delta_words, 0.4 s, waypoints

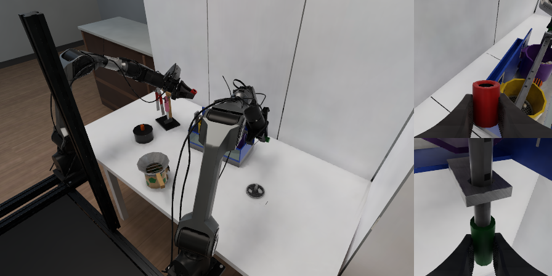R 215 622 778, 42 90 15, 49 -36 79, 20. L -64 550 978, 90 43 0, 0 0 -100, 24. Camera 764, 0 63 78, 100 0 0

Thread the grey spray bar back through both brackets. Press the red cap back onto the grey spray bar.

R left 5 away 4 tipaway 0 close 20 L tipaway 0 close 24
